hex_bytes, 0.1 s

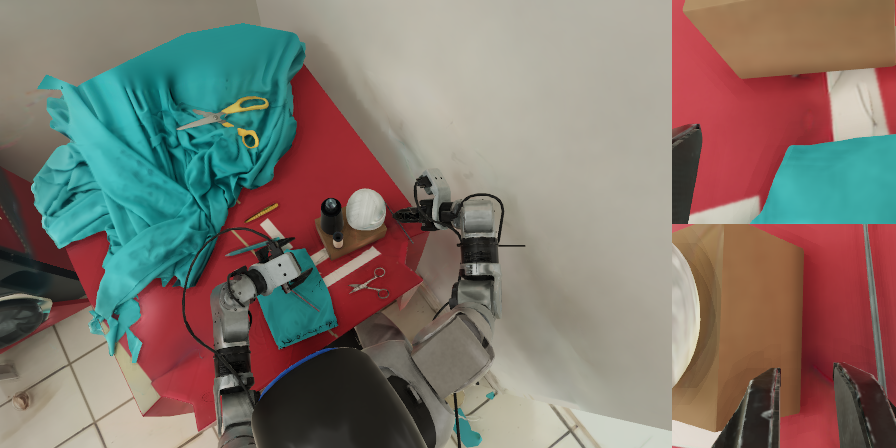R 133 806 269, -71 66 22, 70 64 33, 15. L -77 807 181, 65 52 55, 47 30 -83, 65. Camera 855, 0 96 29, 100 0 0

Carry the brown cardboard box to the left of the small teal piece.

7FB80A8178067FA80FD3480680781F7E47F9814374
